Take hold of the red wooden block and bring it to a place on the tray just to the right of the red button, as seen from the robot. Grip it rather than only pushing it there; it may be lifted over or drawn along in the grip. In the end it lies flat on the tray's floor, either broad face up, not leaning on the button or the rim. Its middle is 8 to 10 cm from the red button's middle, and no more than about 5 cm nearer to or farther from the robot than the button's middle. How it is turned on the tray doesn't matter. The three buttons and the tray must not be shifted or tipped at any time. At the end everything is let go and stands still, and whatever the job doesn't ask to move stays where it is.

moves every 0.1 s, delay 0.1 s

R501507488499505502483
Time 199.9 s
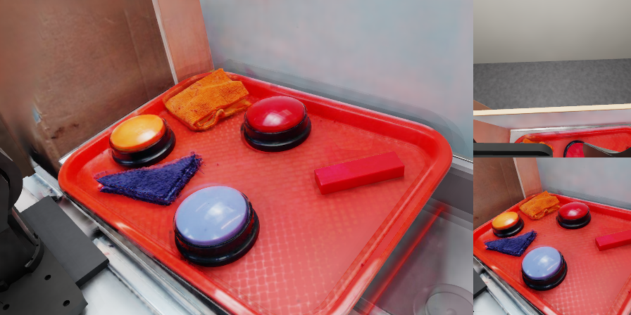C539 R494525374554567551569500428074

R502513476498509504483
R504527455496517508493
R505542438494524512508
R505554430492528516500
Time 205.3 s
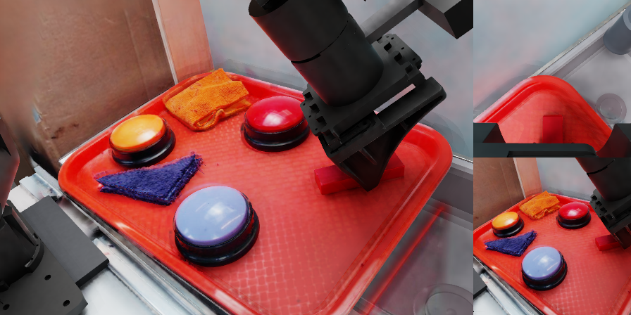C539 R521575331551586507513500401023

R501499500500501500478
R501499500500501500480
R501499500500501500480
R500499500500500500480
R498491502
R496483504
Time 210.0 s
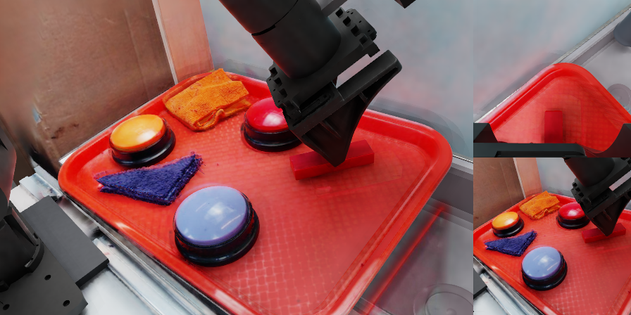C539 R512567337553585507513500401051

R460452495
R460466494498501505500
R463478493498501507500
R475492493497501507500
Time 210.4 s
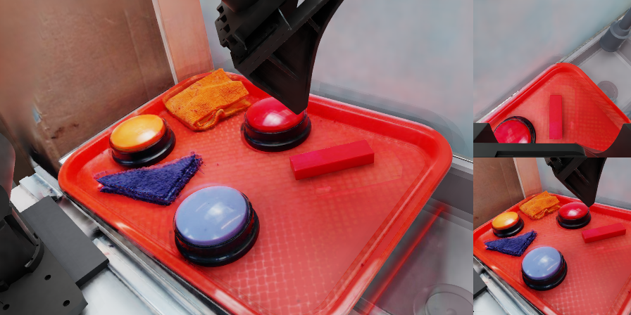C539 R504552337556582509514501401051

R484499494497501507500
R491501497498501505500
R495500499499500504500
R497498500
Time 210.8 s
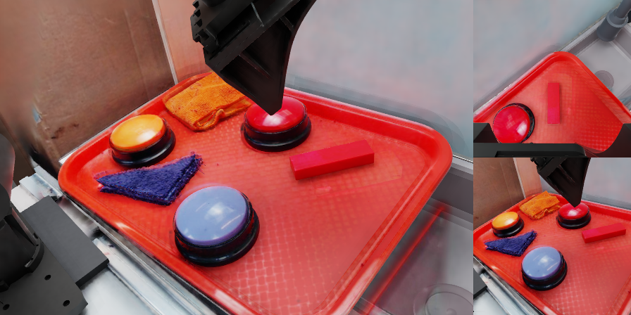C539 R500552335553585507513500401051

R498498500
hold
hold
R499502500
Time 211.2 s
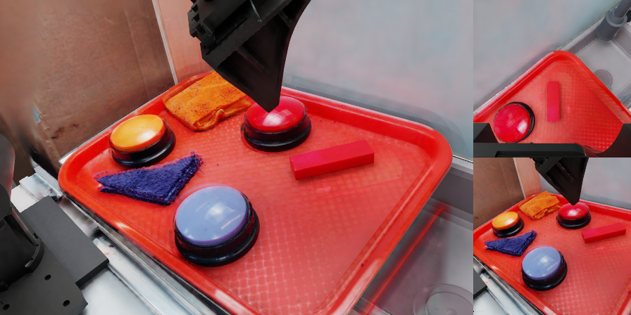C539 R500551335552585507513500401051

R500502500
hold
hold
hold
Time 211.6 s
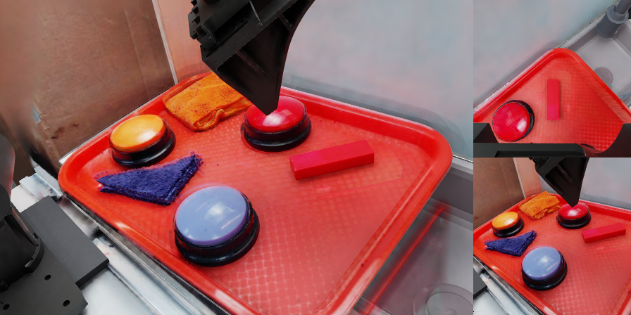C539 R499552335551586506513500401051

hold
hold
hold
hold
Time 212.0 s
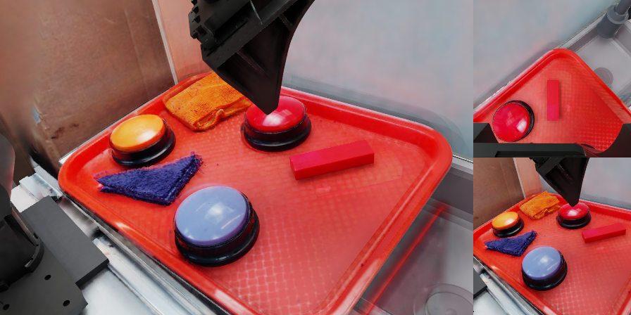C539 R499552335551586506513500401051

hold
hold
hold
hold
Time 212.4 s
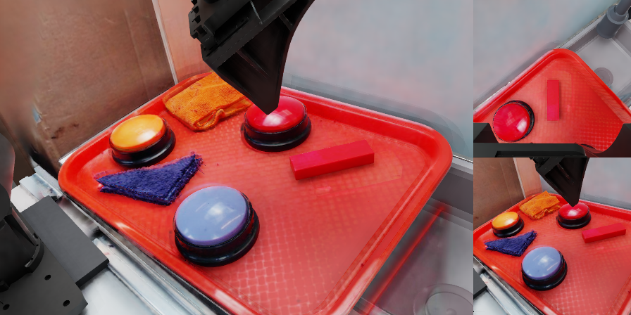C539 R499552335551586506513500401051

hold
hold
hold
hold
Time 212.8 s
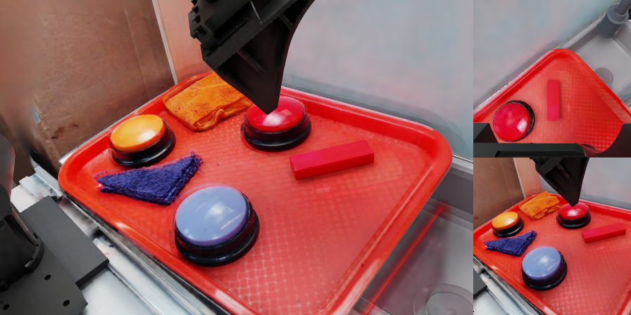C539 R499552335551586507513500401051

done
